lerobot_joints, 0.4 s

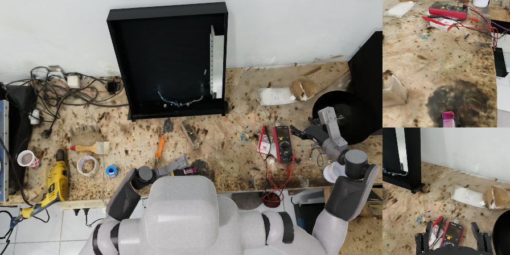R joints -24 40 57 -118 12 56 70, 363 -433 283, 75 29 -59, 35 -94 -1, 70. L joints 14 29 27 -115 12 28 -49, 269 -4 21, 19 -71 -67, -97 -26 0, 19. Camera -15 -11 1312, 36 -1 -93, -6 -100 -2
{"right_j1.pos": -24.0, "right_j2.pos": 40.0, "right_j3.pos": 57.3, "right_j4.pos": -117.7, "right_j5.pos": 11.8, "right_j6.pos": 56.1, "right_j7.pos": 70.2, "right_grip.pos": 100, "left_j1.pos": 14.2, "left_j2.pos": 28.8, "left_j3.pos": 27.1, "left_j4.pos": -114.7, "left_j5.pos": 12.0, "left_j6.pos": 28.2, "left_j7.pos": -48.6, "left_grip.pos": 28}

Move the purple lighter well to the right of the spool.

{"right_j1.pos": -24.0, "right_j2.pos": 40.0, "right_j3.pos": 57.3, "right_j4.pos": -117.7, "right_j5.pos": 11.8, "right_j6.pos": 56.1, "right_j7.pos": 70.2, "right_grip.pos": 100, "left_j1.pos": 14.2, "left_j2.pos": 28.3, "left_j3.pos": 27.6, "left_j4.pos": -113.1, "left_j5.pos": 12.4, "left_j6.pos": 26.9, "left_j7.pos": -47.8, "left_grip.pos": 47}
